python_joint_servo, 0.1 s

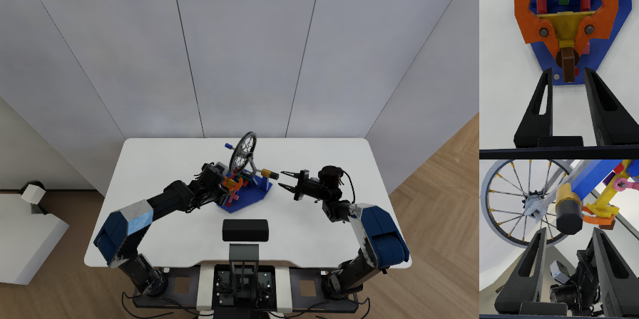R joints 13 95 -33 -38 44 118, 323 -139 161, 50 81 -30, -70 18 -69, 41. L joints -45 96 -70 26 8 -9, 281 87 150, 53 -32 -79, -54 -84 -2, 30. Camera -139 4 951, 57 2 -82, 2 -100 -1
right.servo_j([0.223, 1.652, -0.582, -0.662, 0.763, 2.066])
right.gripper.move(0.041)
left.servo_j([-0.777, 1.676, -1.228, 0.459, 0.141, -0.155])
left.gripper.move(0.030)

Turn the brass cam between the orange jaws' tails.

right.gripper.move(0.042)
left.servo_j([-0.781, 1.679, -1.207, 0.450, 0.138, -0.149])
left.gripper.move(0.032)
